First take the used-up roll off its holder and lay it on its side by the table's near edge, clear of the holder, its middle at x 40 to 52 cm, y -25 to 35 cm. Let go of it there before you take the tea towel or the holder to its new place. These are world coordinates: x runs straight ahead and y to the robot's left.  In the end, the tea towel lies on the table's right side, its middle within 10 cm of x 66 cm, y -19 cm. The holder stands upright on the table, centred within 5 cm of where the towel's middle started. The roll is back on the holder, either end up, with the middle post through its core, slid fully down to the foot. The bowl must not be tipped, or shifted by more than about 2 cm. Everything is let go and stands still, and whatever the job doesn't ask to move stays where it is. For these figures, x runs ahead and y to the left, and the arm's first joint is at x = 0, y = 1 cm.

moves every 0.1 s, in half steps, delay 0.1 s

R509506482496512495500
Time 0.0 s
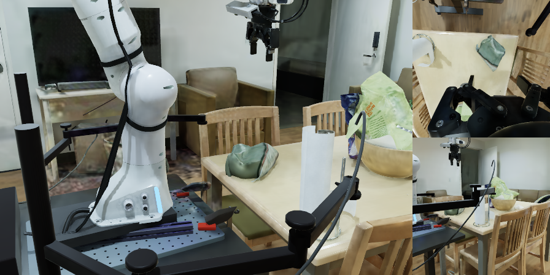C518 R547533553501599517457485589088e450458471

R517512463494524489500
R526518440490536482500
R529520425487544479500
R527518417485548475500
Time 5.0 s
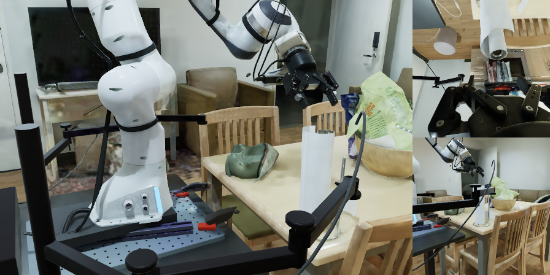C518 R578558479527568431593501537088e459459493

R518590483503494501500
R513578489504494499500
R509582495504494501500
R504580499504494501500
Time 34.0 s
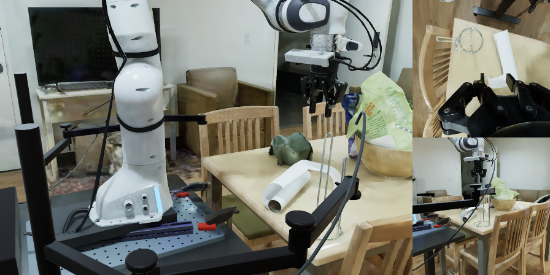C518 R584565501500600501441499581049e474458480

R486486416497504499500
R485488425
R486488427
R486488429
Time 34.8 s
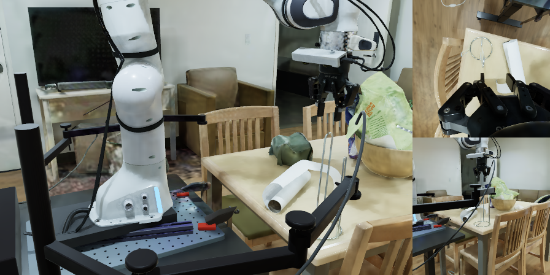C518 R585563485499600501442498581049e472457477

R486494458495502498500
R487492456495502498500
R487492456495502498500
R488492458495502498500
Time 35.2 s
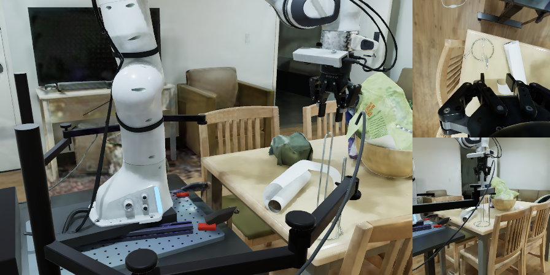C518 R584563482499600502442498581049e472457477

R488492464495502498500
R488494470493502498500
R487494475493502498500
R487494475493502498500
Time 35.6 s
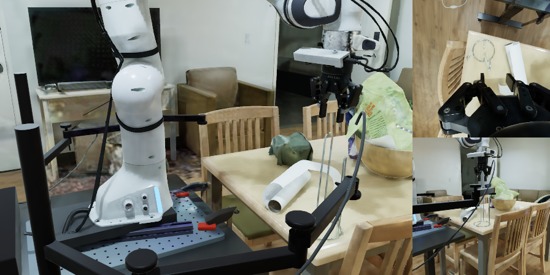C518 R584563481499600501442498581049e471457477

R489494474495502498500
R489494474495502498500
R488494479495502498500
R488496485
R492500494
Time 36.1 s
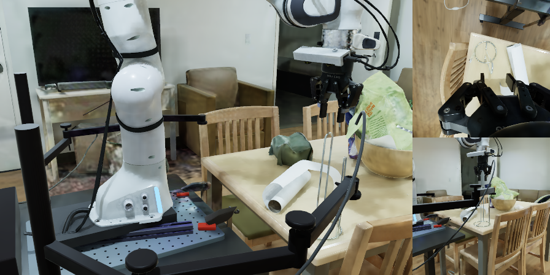C518 R583562478500600500442500581049e470457477

R496500499
hold
R504502501
R505502502
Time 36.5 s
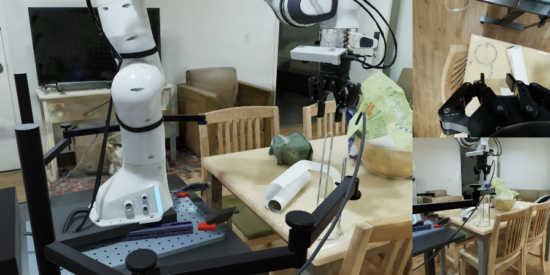C518 R582562478500600499442501582049e469457477

R505502502
R505502502
R507502502
R507502502
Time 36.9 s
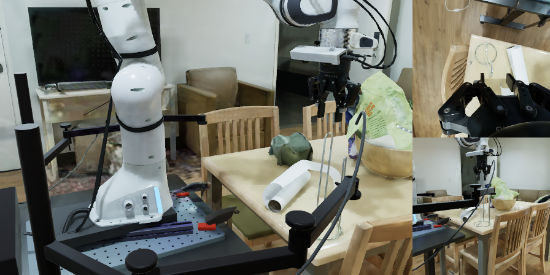C518 R582562478500600499443501582049e469457477

R507502502
R505502502
R504502501
R504504501
R503504501
R503504501
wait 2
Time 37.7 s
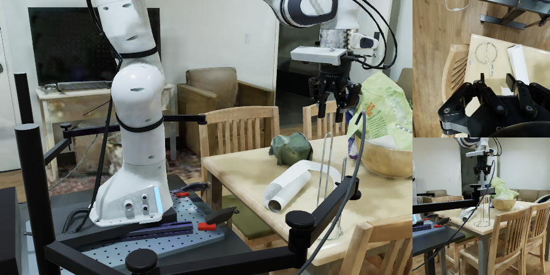C518 R583562478500600499443501582049e469457477

hold
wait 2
R500526500500506500500
R499554498500510500500
R497574499500510500500
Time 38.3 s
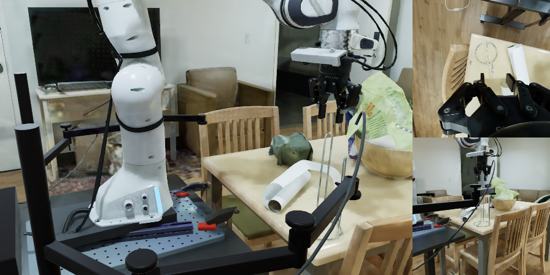C518 R583564478500600499444501583049e471457477

R495584498500508500500
R493570498
R493554498
R495530498
